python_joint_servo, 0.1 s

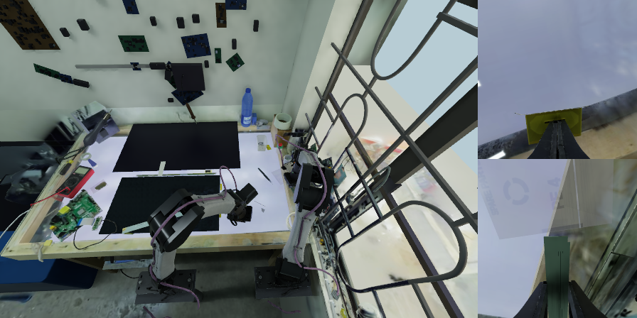R joints -17 127 95 -58 0 -33, 398 -338 29, -1 0 -100, 29 -96 0, 14. L joints -50 111 65 -29 4 -38, 241 -81 16, 10 -23 -97, -23 -95 20, 0. Camera -92 -28 878, 62 -4 -79, -4 -100 2
right.servo_j([-0.293, 2.218, 1.649, -1.014, 0.000, -0.581])
right.gripper.move(0.014)
left.servo_j([-0.870, 1.940, 1.126, -0.512, 0.069, -0.658])
left.gripper.move(0.000)

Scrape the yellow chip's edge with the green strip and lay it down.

right.servo_j([-0.284, 2.155, 1.718, -1.136, -0.003, -0.491])
right.gripper.move(0.000)
left.servo_j([-0.869, 1.940, 1.122, -0.523, 0.066, -0.658])
